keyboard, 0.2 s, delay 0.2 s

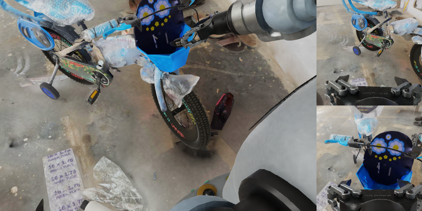R 65 474 535, -59 66 47, 66 6 75, 104. L -313 598 127, -14 58 80, 99 3 16, 104. Camera 1166, 0 84 54, 100 0 0

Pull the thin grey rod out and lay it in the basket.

R> d1 f1
